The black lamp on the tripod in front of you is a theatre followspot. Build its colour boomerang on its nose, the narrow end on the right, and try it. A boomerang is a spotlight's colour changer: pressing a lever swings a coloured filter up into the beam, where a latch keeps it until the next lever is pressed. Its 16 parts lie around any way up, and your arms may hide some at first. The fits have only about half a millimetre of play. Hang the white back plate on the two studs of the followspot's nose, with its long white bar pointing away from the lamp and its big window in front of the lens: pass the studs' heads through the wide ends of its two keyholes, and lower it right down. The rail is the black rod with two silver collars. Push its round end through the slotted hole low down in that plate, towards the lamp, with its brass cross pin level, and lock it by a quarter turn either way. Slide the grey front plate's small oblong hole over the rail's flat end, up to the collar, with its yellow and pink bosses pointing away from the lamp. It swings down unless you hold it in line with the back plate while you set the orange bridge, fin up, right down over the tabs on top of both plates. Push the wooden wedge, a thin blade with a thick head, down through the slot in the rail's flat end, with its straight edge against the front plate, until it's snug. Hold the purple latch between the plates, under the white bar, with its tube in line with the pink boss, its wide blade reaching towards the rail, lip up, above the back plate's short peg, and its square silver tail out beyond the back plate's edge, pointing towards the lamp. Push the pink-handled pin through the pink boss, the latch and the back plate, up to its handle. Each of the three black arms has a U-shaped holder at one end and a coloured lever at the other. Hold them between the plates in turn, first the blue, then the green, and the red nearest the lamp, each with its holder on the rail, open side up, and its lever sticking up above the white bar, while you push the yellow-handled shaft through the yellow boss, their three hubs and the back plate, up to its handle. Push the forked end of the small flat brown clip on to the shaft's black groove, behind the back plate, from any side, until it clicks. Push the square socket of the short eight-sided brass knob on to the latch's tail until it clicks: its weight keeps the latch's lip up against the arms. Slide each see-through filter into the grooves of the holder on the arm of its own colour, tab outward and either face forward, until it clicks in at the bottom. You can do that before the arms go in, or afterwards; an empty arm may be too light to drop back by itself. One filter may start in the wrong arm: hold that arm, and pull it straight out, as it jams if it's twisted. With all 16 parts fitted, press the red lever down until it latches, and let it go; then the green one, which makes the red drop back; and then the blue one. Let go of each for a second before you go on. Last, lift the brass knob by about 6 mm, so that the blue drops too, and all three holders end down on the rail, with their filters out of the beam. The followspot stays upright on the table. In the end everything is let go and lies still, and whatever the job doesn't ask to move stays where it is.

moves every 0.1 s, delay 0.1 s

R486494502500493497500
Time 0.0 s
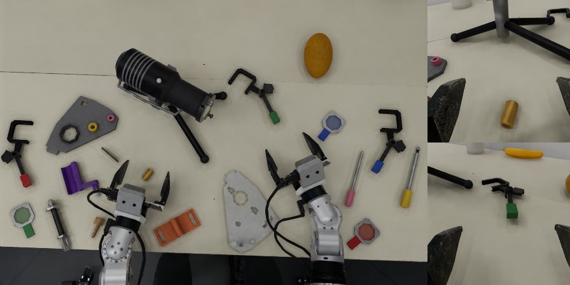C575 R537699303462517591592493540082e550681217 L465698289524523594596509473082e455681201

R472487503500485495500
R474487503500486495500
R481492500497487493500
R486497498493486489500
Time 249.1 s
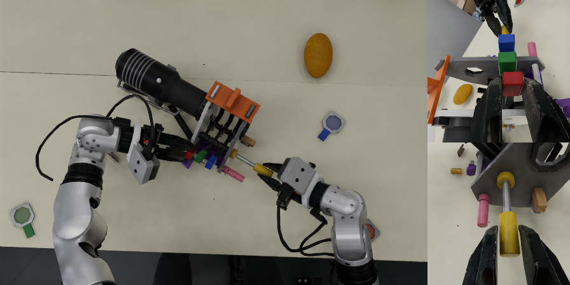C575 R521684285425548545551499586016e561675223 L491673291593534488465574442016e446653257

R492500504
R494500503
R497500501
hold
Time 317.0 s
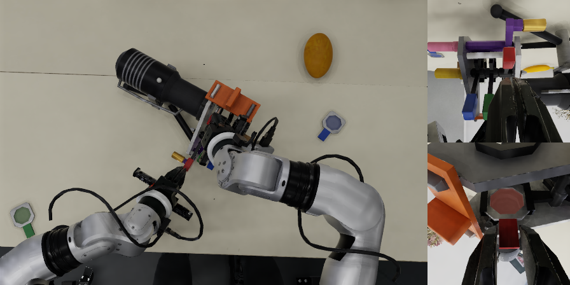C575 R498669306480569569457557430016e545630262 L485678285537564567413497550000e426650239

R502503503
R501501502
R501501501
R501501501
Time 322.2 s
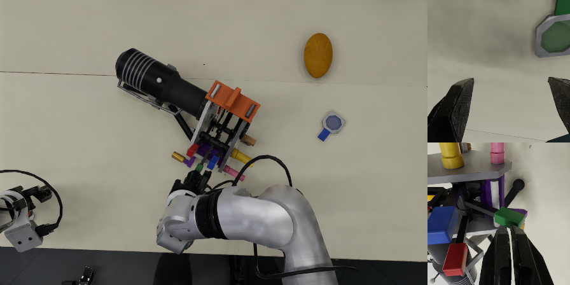C575 R490683283514576564460563434000e518620258 L403700273492596528407503464066e421635226

R502502501 L474503479496489501500
L480503482497492501500
R499496499 L487502488497495501500
R498492497 L492501492498498501500
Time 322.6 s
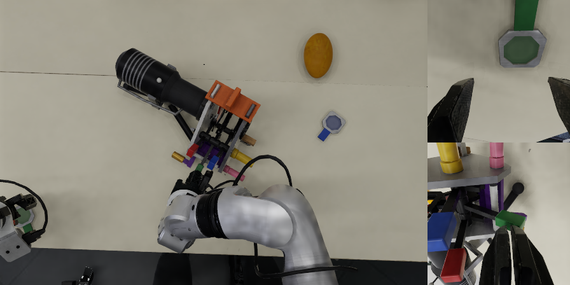C575 R491684283515576563460563434000e518621258 L397701268490596525411502455066e421636226

R498489496 L494500494
R497489496 L495500494
R498490496 L496500495
R498491496 L496500495
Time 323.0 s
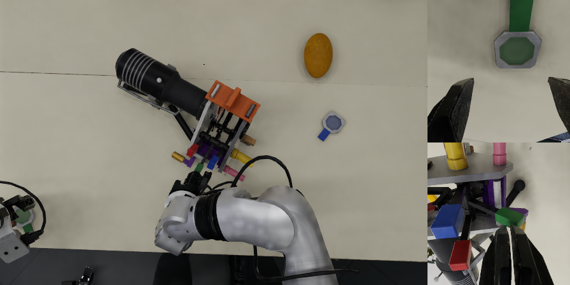C575 R490681282515576563460563434000e518618257 L396702268490596525411502454066e421636226

R498491496 L496500496
R498493497e497491495 L497500496
R498495498e497492495 L498500497
hold
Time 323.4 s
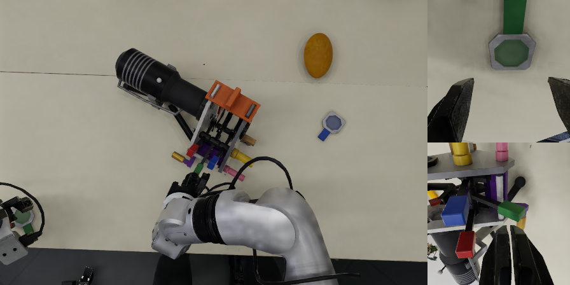C575 R489678281515576564460563434000e517616257 L395702266489597523411501453066e421636226

hold
hold
hold
L500506501
L500511502
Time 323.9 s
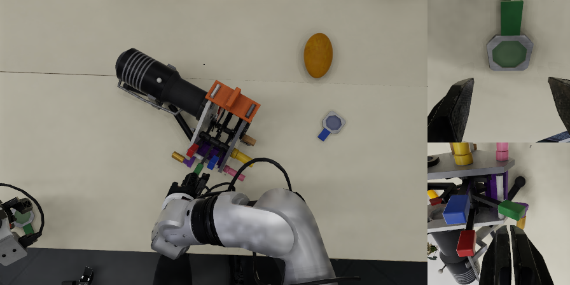C575 R490678281515576563460563434000e517615256 L395702266489597523411501454066e421636226

L499513502
L498511501
L498508500
L499508500
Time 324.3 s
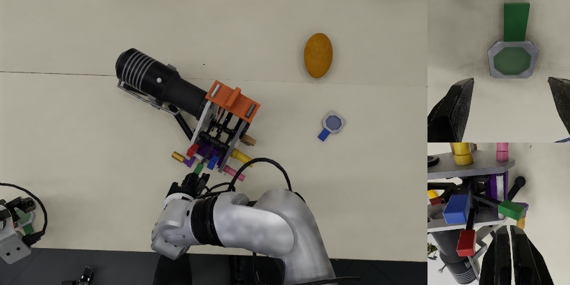C575 R490678281515576563460563434000e517615256 L395705267489597523412501453066e421639227

L499508501
L499509502
L499509502
L499506500
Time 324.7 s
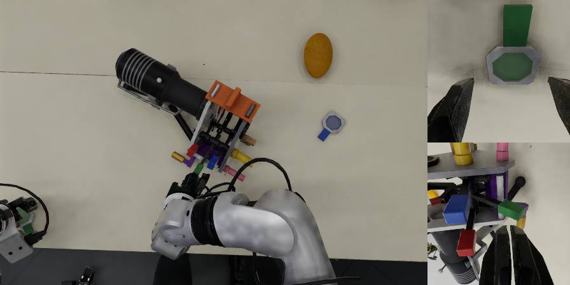C575 R490678281515576563460563434000e517615256 L394708267489597524412501453066e421641227

L500503500
L500501500500500500460
L500502500500500500460
L500501500500500500460
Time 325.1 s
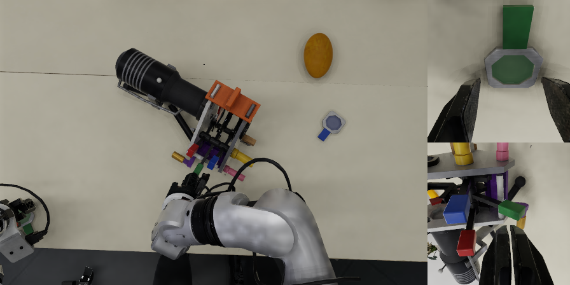C575 R490678281515576563460563434000e517615256 L394709267489597524412501453049e421641228

L500502500499500500460
L501502500499500500460
L501502499499500500460
L502501499
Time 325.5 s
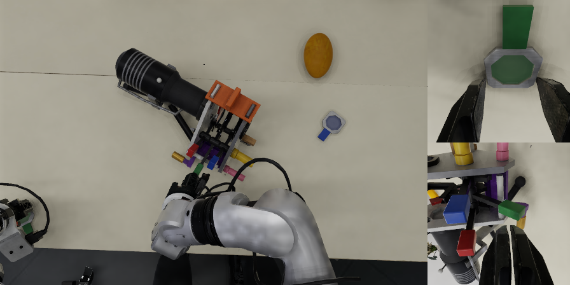C575 R490678281515576563460563434000e517615256 L394709268488597523412501453044e421642228

hold
hold
hold
hold
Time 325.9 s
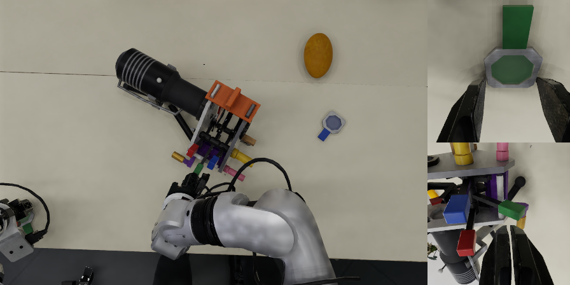C575 R490678281515576563460563434000e517615256 L394709268488596523412500453044e421642228

hold
hold
hold
R495503490494496502500 L500491500
R489506479489492505500 L500481500
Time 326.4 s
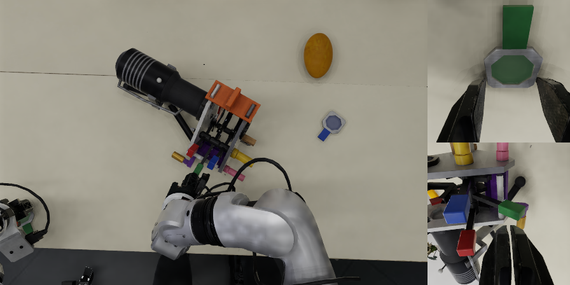C575 R490678281515576563460563434000e517615256 L394709268488596523412500453044e421642228

R485503473486490508500 L513475502499496495490
R485500473486490509500 L524473505499491491490
R488498481489492507500 L527480507500491490490
R489496482490492507539 L532484506499493488490
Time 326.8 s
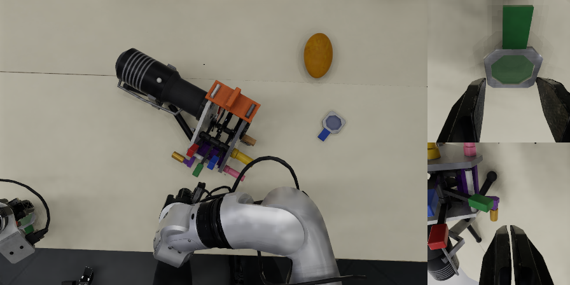C575 R485679273503586551462549421000e519614256 L399703266493598518415503448044e421637227

R489494482490492508539 L536488505498494486490
R490494483491492508529 L536489505498495486490
R490493482490491509509 L537490505499496485490
R490491482490491510500 L540489505499496484490
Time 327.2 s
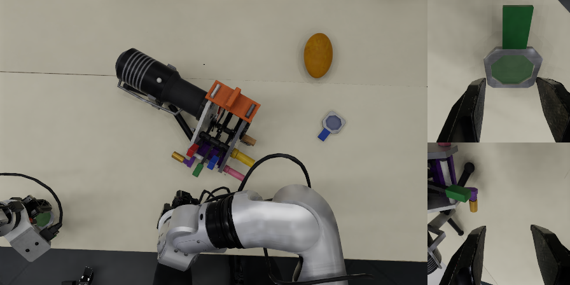C575 R482678267492591541465536413038e523614257 L411700265506599512420512441044e421636227

R491490485492492509500 L534491504499496485490
R492489484492491510500 L536491502498496484490
R492488483491490512500 L538492501497495482490
R494489486493492510500 L533492503499496485490
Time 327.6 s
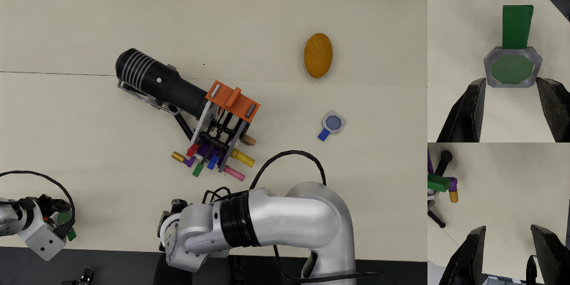C575 R480675262478593530470523408038e528614258 L423699264523597508426523437044e421636226

R495489486493490511500 L532492501498495484490
R497488485492489513500 L535492500496493483490
R498491485494487516500 L537490499494491480490
R496495482496485517500 L538490498493490479490
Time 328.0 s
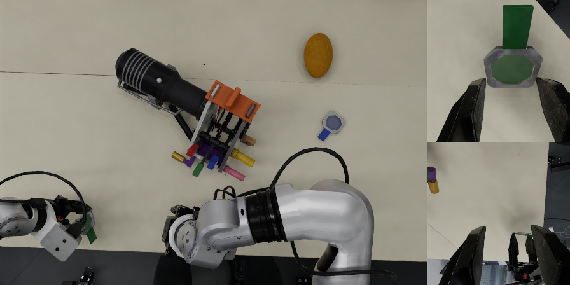C575 R479672258463591518476510403038e535616260 L435697262542591503435532431044e421636226

R481495482503485515500 L533490498493489480490
R467492483509485514500 L532491498492489480490
R471493489509490510500e481509503 L521493501495492486490
R484493498505496506500e492507502 L520493501494492487490
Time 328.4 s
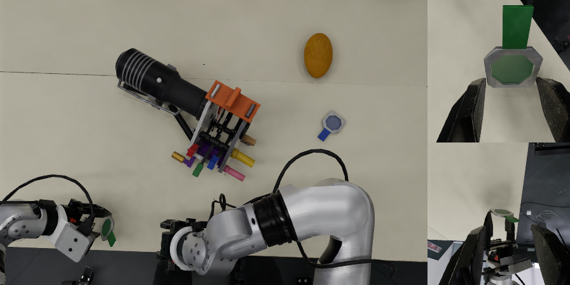C575 R474672251448584512492509401038e537621261 L446695259560580499451536420044e421637226

R494495501502500504500 L520492499492491486490
R496496501 L523491498489489483490
R497497501 L523490498489488482490
R497496500 L522489498488488482490
